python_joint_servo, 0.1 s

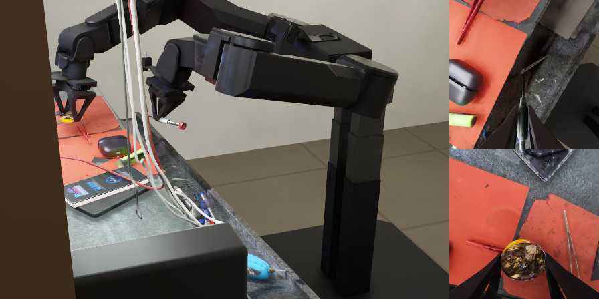R joints -109 17 113 -65 -114 -17 74, 709 -100 64, 17 4 -99, 43 -90 4, 51. L joints 109 -22 -98 113 102 33 -65, 518 -9 71, 29 -22 -93, -83 -55 -13, 12. Torso joints 220. Base. Camera 847 1440 649, -29 -86 -41, -95 32 0
right.servo_j([-1.901, 0.299, 1.969, -1.135, -1.982, -0.300, 1.288])
right.gripper.move(0.051)
left.servo_j([1.905, -0.377, -1.717, 1.971, 1.779, 0.576, -1.143])
left.gripper.move(0.012)
torso.move(0.220)
base.move(0.000, 0.000, 0.000)

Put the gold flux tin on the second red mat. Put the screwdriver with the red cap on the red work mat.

right.servo_j([-1.911, 0.367, 1.970, -1.171, -1.968, -0.236, 1.286])
right.gripper.move(0.009)
left.servo_j([1.906, -0.395, -1.726, 1.883, 1.762, 0.473, -1.151])
left.gripper.move(0.000)
